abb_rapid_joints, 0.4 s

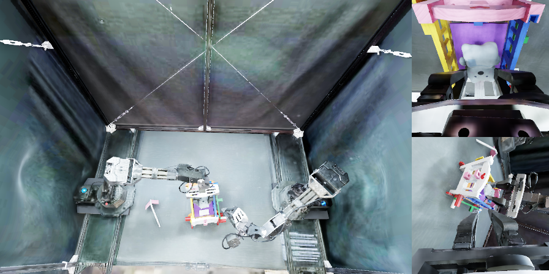R joints 39 -6 34 -60 59 25, -93 -101 172, 42 65 -63, 48 44 76, 22. L joints 3 22 -7 -17 72 -92, -46 -1 128, -27 -8 -96, 15 -99 4, 40. Camera -262 9 1215, 47 -1 -88, 2 -100 2
T_ROB_R: MoveAbsJ [39.3,-5.5,34.0,-59.5,58.8,24.7], vmax, fine, tool0;
T_ROB_R: g_MoveTo 21.8;
T_ROB_L: MoveAbsJ [3.0,22.0,-7.2,-16.8,71.7,-91.5], vmax, fine, tool0;
T_ROB_L: g_MoveTo 40.0;

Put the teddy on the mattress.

T_ROB_R: g_MoveTo 22.7;
T_ROB_L: MoveAbsJ [3.0,22.2,-6.2,-17.0,70.0,-90.9], vmax, fine, tool0;
T_ROB_L: g_MoveTo 0.0;
